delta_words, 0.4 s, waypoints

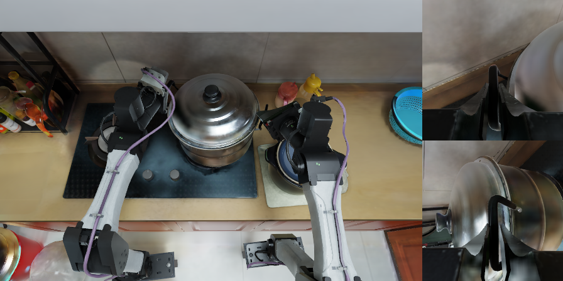R 154 598 375, -24 43 87, 49 83 -27, 12. L -140 611 482, 36 13 92, 91 15 -38, 13. Camera 938, 1 90 44, 100 -1 0

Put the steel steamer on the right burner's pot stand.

R right 7 down 26 away 17 tipaway 1 ccw 5 tipleft 1 close 12 L right 8 away 10 tipaway 5 ccw 3 tipright 1 close 13
